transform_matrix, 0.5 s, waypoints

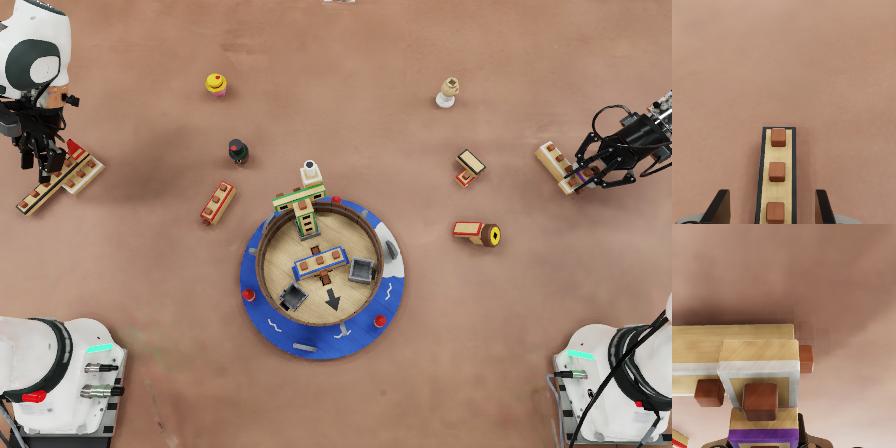R 378 -523 55, -36 62 -70, -86 -51 0, 31. L 377 665 78, -57 42 -71, 59 81 0, 55. Camera 0 1 849, 32 1 -95, 1 -100 0
right matrix: 0.355 -0.862 -0.361 0.378 -0.602 -0.506 0.617 -0.523 -0.715 -0.001 -0.699 0.055; gripper: 0.031
left matrix: -0.573 0.592 -0.567 0.377 0.419 0.806 0.418 0.665 0.705 0.002 -0.709 0.078; gripper: 0.055

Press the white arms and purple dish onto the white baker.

right matrix: 0.357 -0.866 -0.352 0.379 -0.613 -0.501 0.611 -0.523 -0.705 -0.002 -0.709 0.057; gripper: 0.000
left matrix: -0.574 0.593 -0.565 0.378 0.419 0.805 0.419 0.665 0.703 0.004 -0.711 0.077
